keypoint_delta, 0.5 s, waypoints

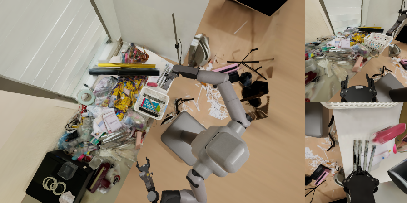R 137 1380 418, -18 98 10, -85 -21 48, 0. L -82 1253 -289, -33 59 74, 91 1 41, 70. Camera 1406, 0 99 14, 100 0 0

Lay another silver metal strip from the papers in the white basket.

R505520496499501499499501499
